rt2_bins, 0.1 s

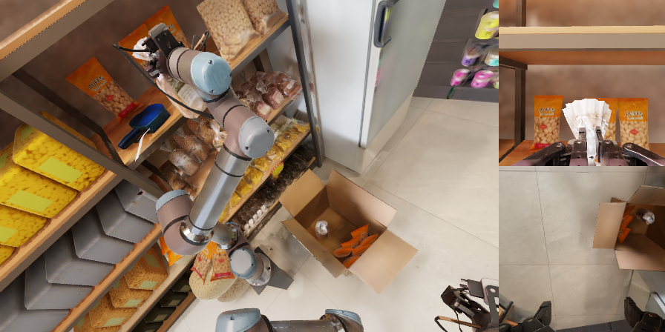R 369 -317 1105, 48 -1 -88, -1 100 -2, 88. L 318 593 1595, -3 100 0, 100 3 0, 13. Camera 165 -101 1802, 18 60 -78, 67 -65 -35

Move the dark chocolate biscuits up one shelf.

0 128 128 128 128 128 128 0 131 150 126 128 128 126 218
